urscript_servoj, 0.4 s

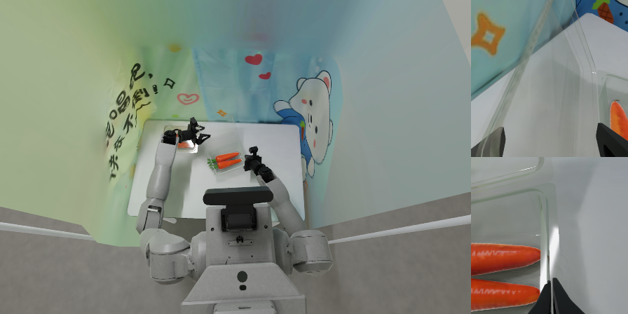R joints 10 -19 21 113 -36 -41 -12, 508 -71 57, 72 39 -58, 29 -92 -26, 2. L joints 17 29 -15 -85 17 30 58, 642 151 129, 33 -84 -42, -86 -46 24, 70. Camera 25 14 1343, 35 -2 -94, -5 -100 0
servoj([0.1677, -0.3281, 0.3596, 1.9742, -0.6197, -0.7080, -0.2181]) # right
rq_move(250) # right
servoj([0.2948, 0.5028, -0.2703, -1.4765, 0.3030, 0.5292, 1.0206]) # left
rq_move(55) # left

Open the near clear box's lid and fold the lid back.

servoj([0.1547, -0.3531, 0.3796, 1.9735, -0.6599, -0.6943, -0.2561]) # right
rq_move(255) # right
servoj([0.3164, 0.4861, -0.2728, -1.4231, 0.3255, 0.5477, 1.0484]) # left
rq_move(53) # left
